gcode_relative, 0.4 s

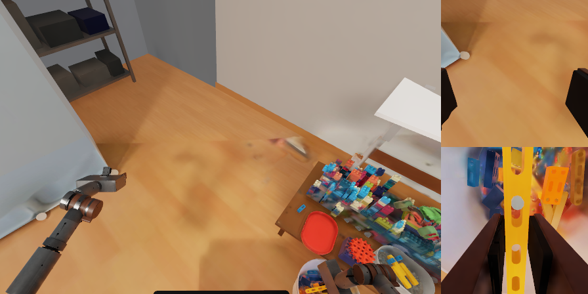R 287 -423 226, 1 2 -100, -99 -17 -1, 15. L 661 458 488, 74 2 -67, 1 -100 -1, 72. Base. Camera 155 -1 1254, 66 0 -75, 0 -100 0

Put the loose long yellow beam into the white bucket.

T1 G91 G1 X-13.9 Y-12.3 Z-72.1 A-0.5 B0.3 C-0.3 S0.0
